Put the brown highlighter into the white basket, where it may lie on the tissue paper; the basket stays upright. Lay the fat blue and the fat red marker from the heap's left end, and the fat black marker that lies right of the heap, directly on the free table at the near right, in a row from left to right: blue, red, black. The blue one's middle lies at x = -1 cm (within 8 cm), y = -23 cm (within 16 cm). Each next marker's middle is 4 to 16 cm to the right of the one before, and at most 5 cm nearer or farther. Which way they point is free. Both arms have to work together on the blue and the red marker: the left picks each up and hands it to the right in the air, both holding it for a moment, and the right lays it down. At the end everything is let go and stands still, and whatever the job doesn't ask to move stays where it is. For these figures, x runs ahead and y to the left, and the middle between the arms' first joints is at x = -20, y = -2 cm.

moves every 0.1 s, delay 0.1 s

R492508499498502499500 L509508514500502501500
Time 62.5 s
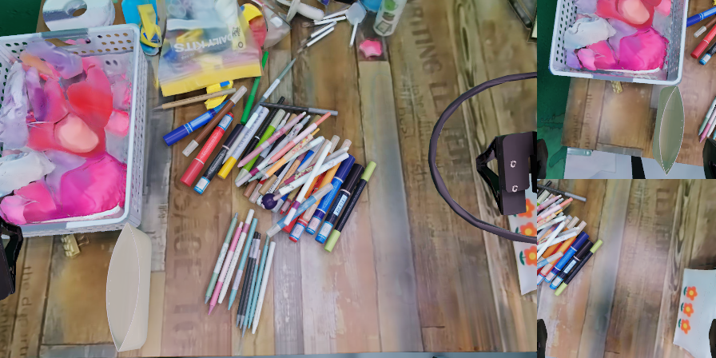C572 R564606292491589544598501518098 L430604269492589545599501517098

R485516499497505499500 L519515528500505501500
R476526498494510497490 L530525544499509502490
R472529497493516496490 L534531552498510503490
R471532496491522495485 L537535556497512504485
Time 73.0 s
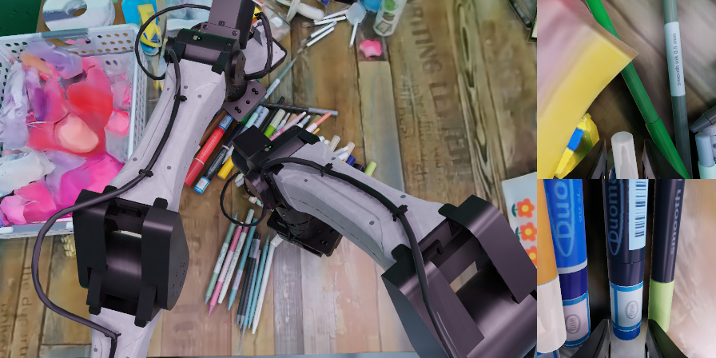C572 R521680283526595484583469453023 L487677347508594533573517433024

R500500500500500500477 L499501499500500500476
R500500500500500500477 L499501499500500500476
R500500500500500500485 L500500500500500500488
R500500500500500500485 L500499500500500500488
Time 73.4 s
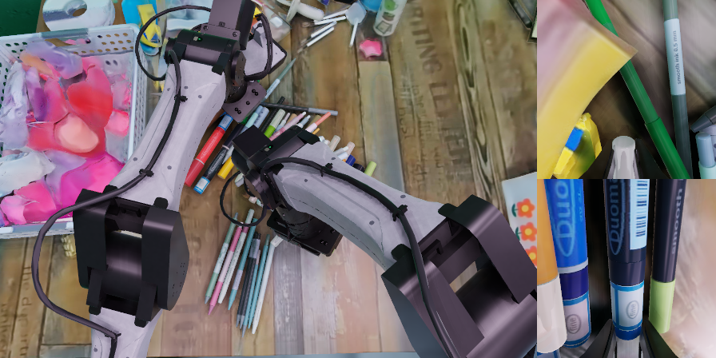C572 R521680283526595484583469453016 L487677347508594532573517433012

R500488500500500500485 L500486500502500499488
R500476500 L500472501503500499490
R506456499501498502490 L500448498506500498490
R509438502504496505490 L501422499510500497490
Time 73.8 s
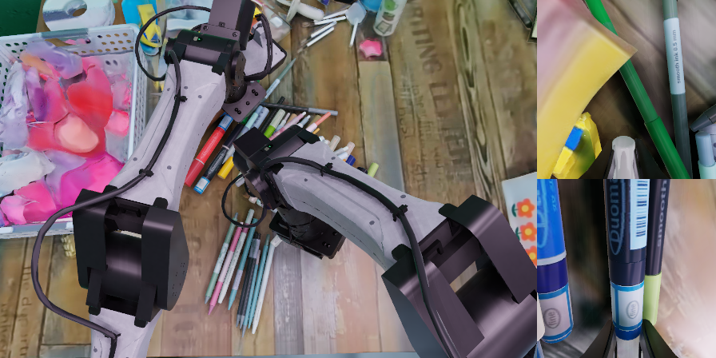C572 R522678280529594480582465454016 L486677346507595531572516433012

R528440497507491509490 L495400497512500496490
R546451493509487513490 L489387494512501496490
R567472482506482512490 L468404491511502495490
R574487476504477511490 L446427488508502494490
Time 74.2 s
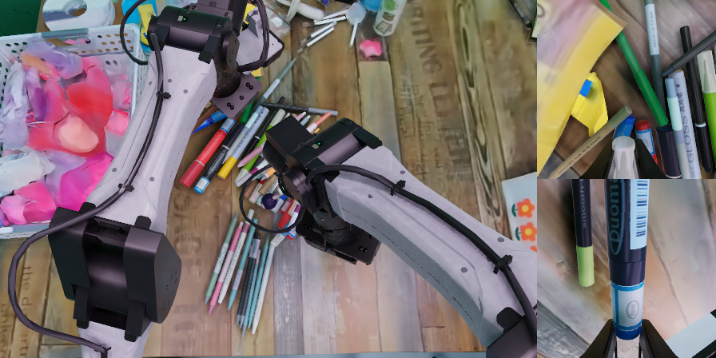C572 R532663276522596485587474458016 L484660340507595529572515432012

R574493475504472510490 L427453479500503495490
R574494474505469511490 L423470476495504496490
R572496474505468511490 L429479474494506496490
R571498473504467511490 L435479475496508495490
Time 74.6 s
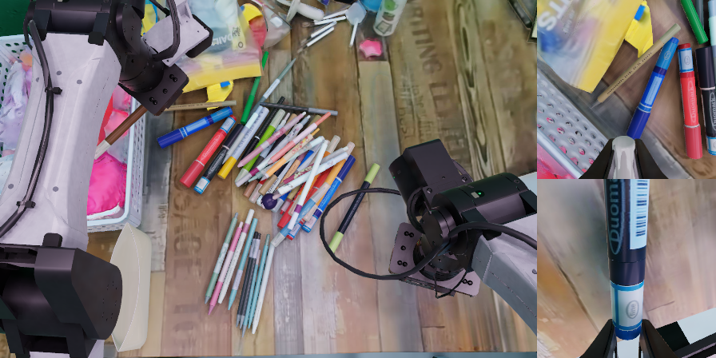C572 R558662267511599492595487471016 L459650332509597523575508434012

R561514475504467509490 L440487479499509494490
R552530478504467509490 L443497483501509494490
R529539484502471507490 L464516489502508495490
R512541490501476505490 L485530495503507496490
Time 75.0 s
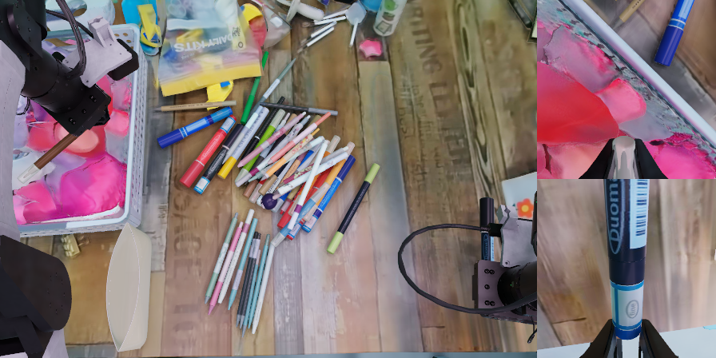C572 R580669260503600498599497489016 L436655324514598513573498432012

R500532495500483504490 L501523499504506497490
R498523494499490503490 L507508501505505498490
R498510497501495502490 L506496502505503498490
R499503499501497501490 L506495502503503498490
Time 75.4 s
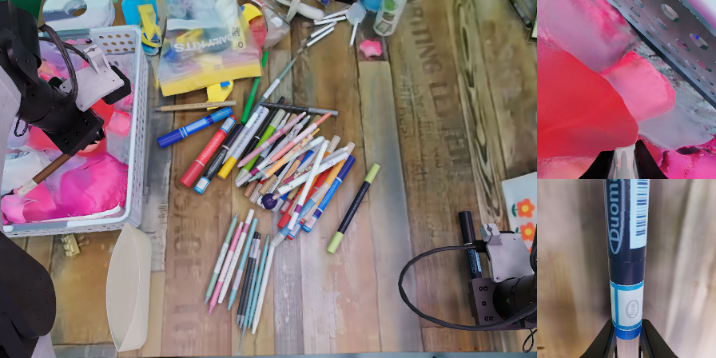C572 R581680258500600498600500505016 L433665323516598513571498429012

R499502498 L506495502503502498490
R499502498 L506494502503502498490
R499502498501499501514 L506495502502502498515
R499502498501499501514 L505495502502502498515
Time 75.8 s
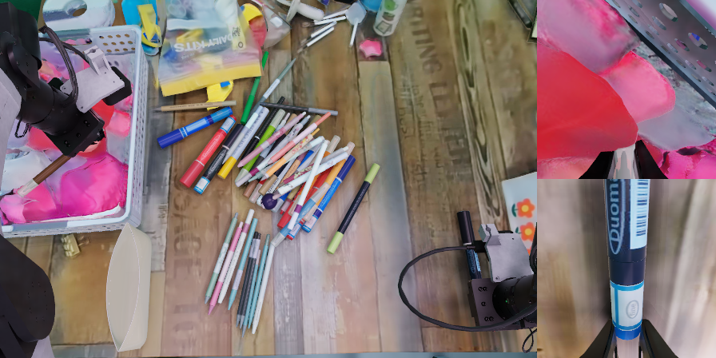C572 R581680258500600498600500506017 L433665323516598513570498429013

R499502498500499501511 L505494502502502498512
L505496502502502498500
R500488501 L505483502502502498500
R501477501 L505469502502501498500
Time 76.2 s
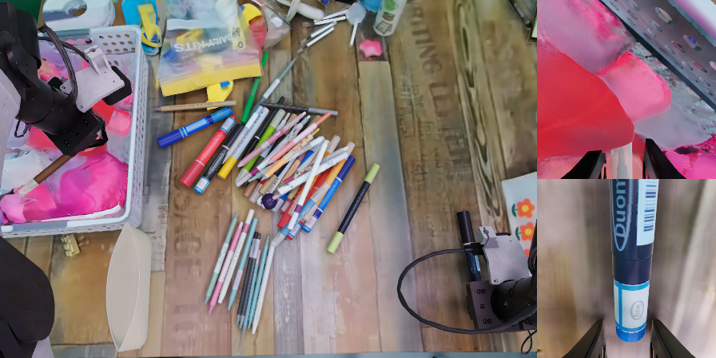C572 R581681257499600498600501507028 L433665323516598514570498429025

R502461505 L515450509505503500500
R506448514507501498500 L523437521510504503500
R507450515508501497500 L543449531513506506500
R506457514507500498500 L556470535511506509500
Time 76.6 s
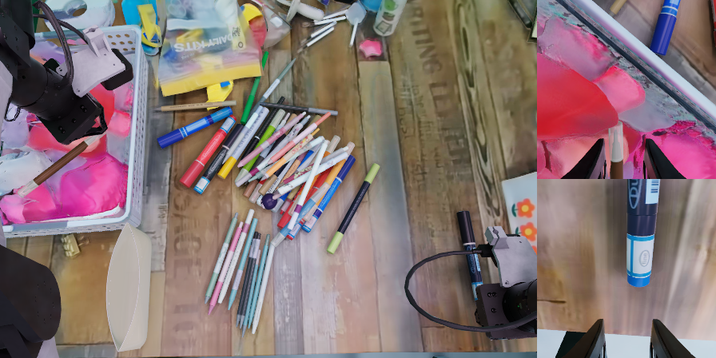C572 R580671255497600494600503507028 L439651324517597515567500425026

R504472511505500498500 L562492533509505510500
R504482510505500498500 L561501533509503511500
R503488507504500498500 L548518528506501511500
R503489507504500498500 L537531526504500510500
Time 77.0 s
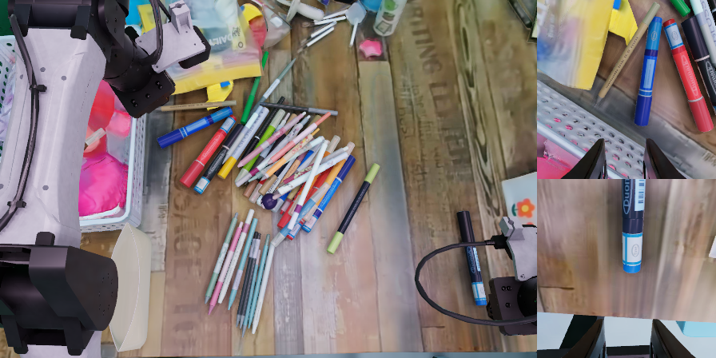C572 R580664257498600496600503507028 L463649333511597522556512418026

R503489507504500498500 L518540517501497508500
R503489507504500498500 L505542511500496505500
R502491506503500498500 L496530504500495504500
R501495503 L493520501500495503500
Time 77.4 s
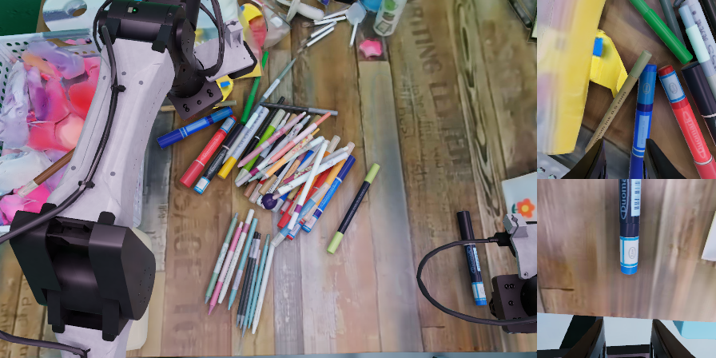C572 R581662258499600499600501507028 L473663337506597522552515416026

L494506503501496502500
L495496504502496501500
L495492506503497501500
L495492506503497501500
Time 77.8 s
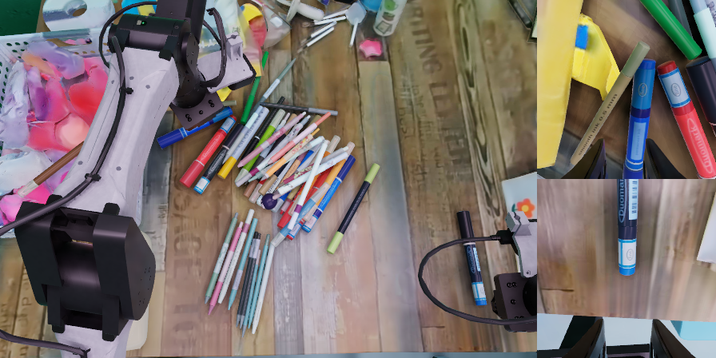C572 R581662258499600499600501507028 L472669336505598520553514417026

L495492506503497501500
L496492506503497501500
L497492506503497501500
L497492505503498501500
L498492505503499500500
L499494504
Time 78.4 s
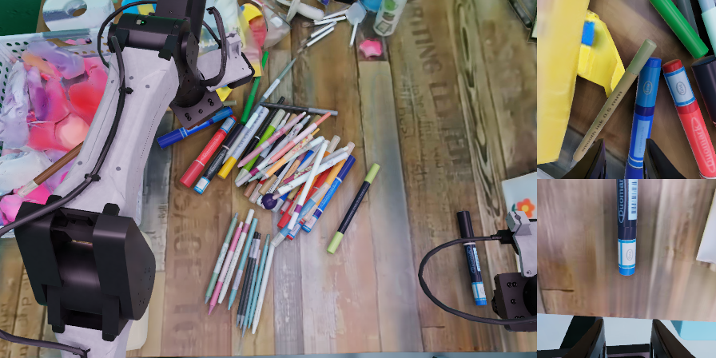C572 R581662258499600500600501507028 L471668337503598520555515418026

L500494504
L500494503
L500496502
L499497501
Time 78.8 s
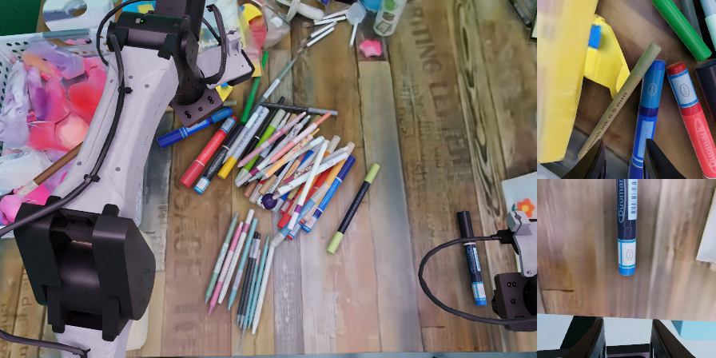C572 R581662258499600500600501506028 L471667338503598522555517418026

L499498500
hold
hold
L499499499
L499498499
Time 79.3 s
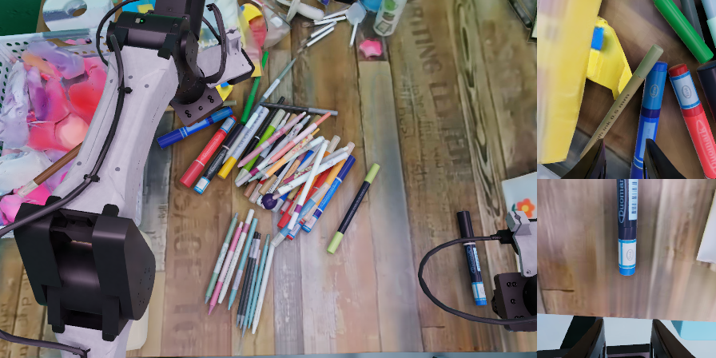C572 R581662259499600500600501507028 L471667338503597523555517418026

hold
hold
L501499499
L501499499
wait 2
L501502498499502501500
L500505497498503501500
L500507496497504502500
L500510495497505502500
L500512495496506502500
L499514495496506502500
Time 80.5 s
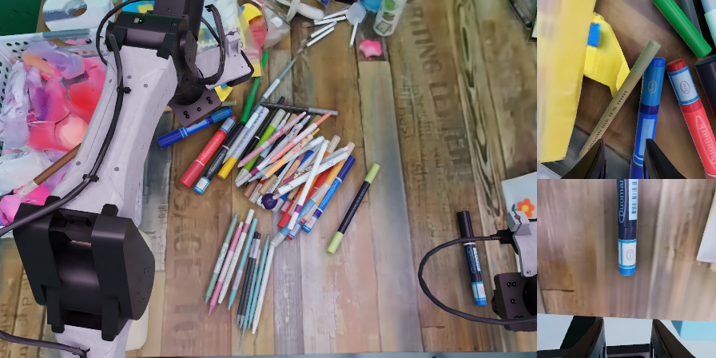C572 R581662259499600500600501507028 L471667338503598522553517417026

L499516494495507502500
L499519494495507503500
L499521493494507503500
L499524493494505502500
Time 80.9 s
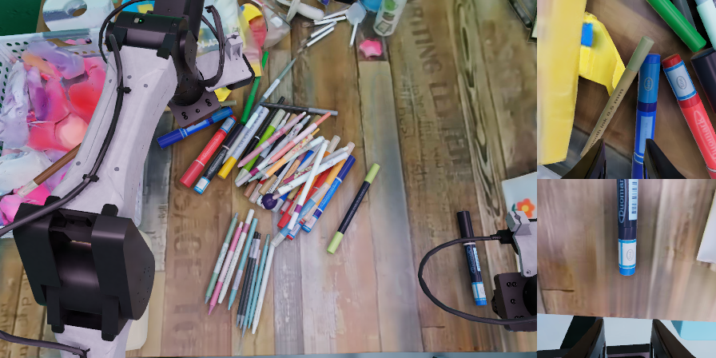C572 R581662259499600500600501507028 L471667337503598521549517414026

L499527493493503502500
L499529493493502502500
L499532493492502502500
L499534492492501502500
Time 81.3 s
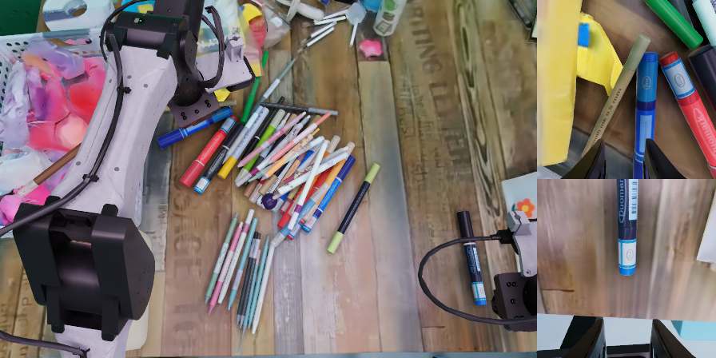C572 R581662259499600500600501507028 L471667337503598521546517413026

L499536492491501502500
L499536492491501502500
L499537492491501502500
L499534494493501502500
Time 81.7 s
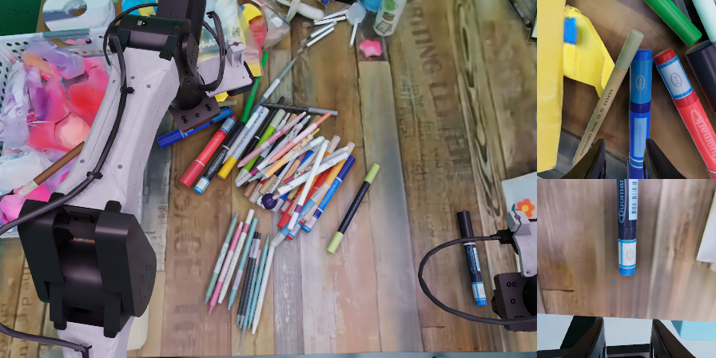C572 R581662259499600500600501507028 L471671336503598517546514412026

L499532494493501502500
L499532493493501502500
L499531494493501502500
L499531494493501502500
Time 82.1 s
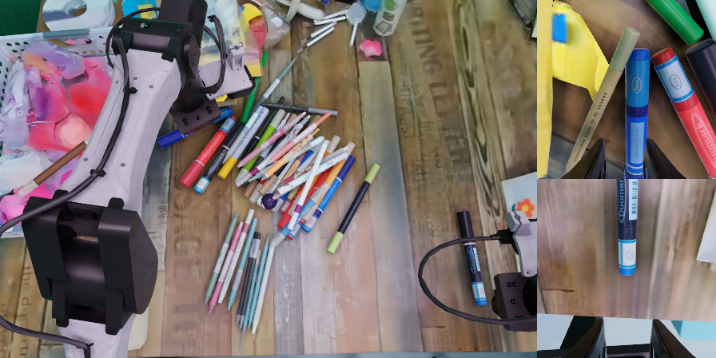C572 R581662259499600500600501507028 L471672335502599516546513412026

L499529494494501502500
L499526495494501501500
L499525495494501502500
L499525495495501502500
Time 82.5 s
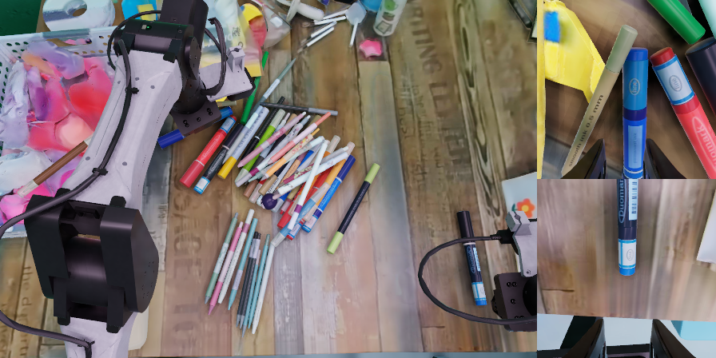C572 R581662259499600500600501507028 L471674335502599515546512412026

L499521496496501501500
L500512496497501501500
L500507497
L500505498
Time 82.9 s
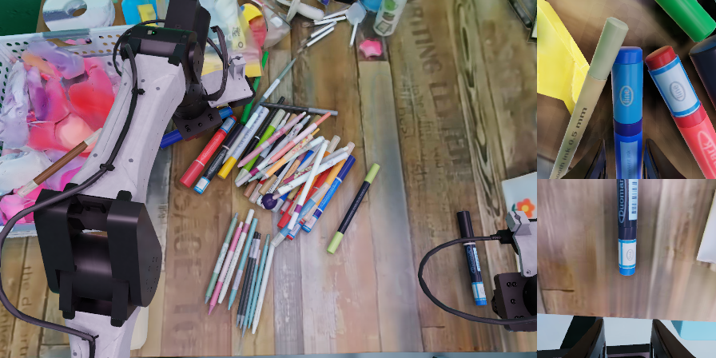C572 R581662259499600500600501507028 L470679334501599511546510411026

L500504498
L501502499
hold
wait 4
L500500499500500500474
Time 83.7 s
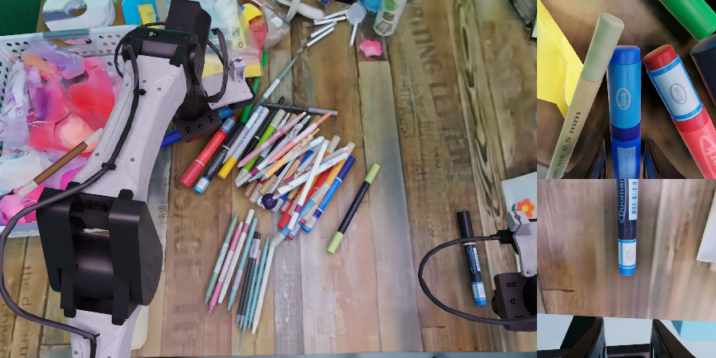C572 R581662259499600500600501507028 L470680334501599511545509411026

L500500499500500500474
R487494507500501504500 L500500499500500500485
R473488514501502508500 L500500499500500500485
R456481524502505517500 L499489498501500500485
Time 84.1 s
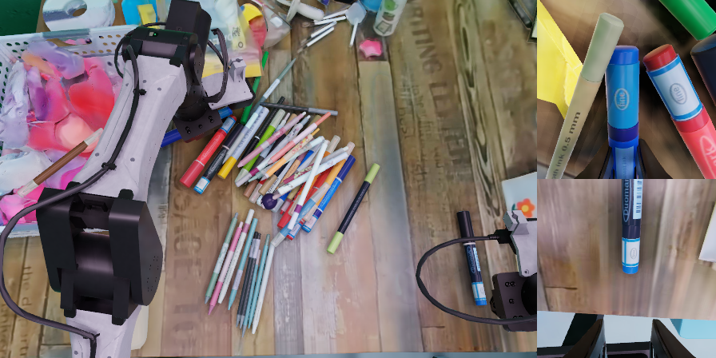C572 R579660259499600499600501508028 L470680334501599511545509411016

R444479529501508524500 L499477497503500499490
R436477532500511532508 L510457494501494493490
R432475533500512536508 L521437493500488487490
R429473533500513540510 L534428492498479478490
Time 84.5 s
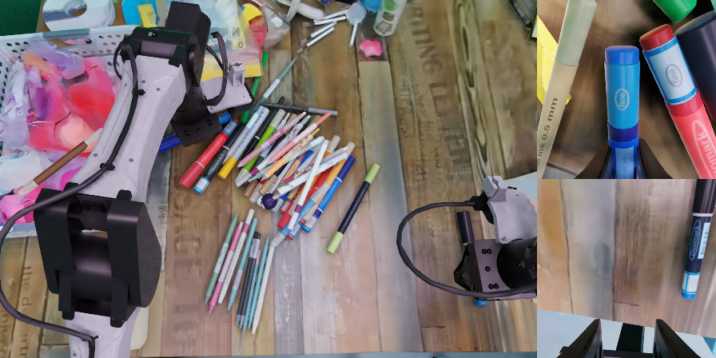C572 R564652269479598502598521506034 L470677330501600504547503412016

R426471532499513543507 L545433491497472470490
R426469533499512544509 L549451478489468466490
R426467533498511544506 L550455471484466465490
R425469530496510542509 L549449466480464464490
